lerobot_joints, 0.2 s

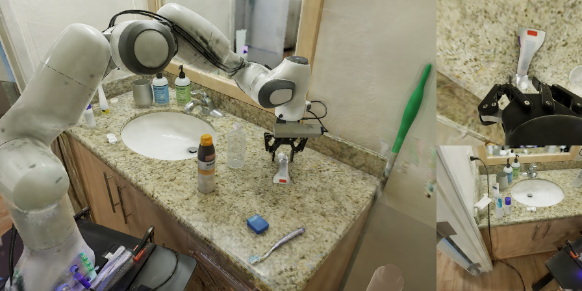R joints -22 44 -19 -85 16 126 -68, 569 -430 13, -1 0 -100, -36 93 1, 60. Camera -312 -538 650, 77 30 -56, 36 -93 0
{"j1.pos": -22.3, "j2.pos": 44.0, "j3.pos": -18.9, "j4.pos": -85.1, "j5.pos": 16.4, "j6.pos": 126.3, "j7.pos": -67.9, "grip.pos": 69}

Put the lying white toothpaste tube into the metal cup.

{"j1.pos": -22.2, "j2.pos": 43.7, "j3.pos": -18.8, "j4.pos": -85.6, "j5.pos": 16.4, "j6.pos": 127.0, "j7.pos": -68.1, "grip.pos": 64}
